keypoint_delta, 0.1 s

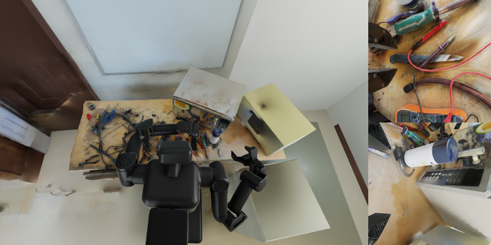R 416 1178 416, -26 59 76, 94 -1 33, 103. L 116 1269 552, 8 96 27, -99 5 12, 35. Camera 1329, 2 88 47, 100 -2 0

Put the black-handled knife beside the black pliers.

L500505501505500500496500501
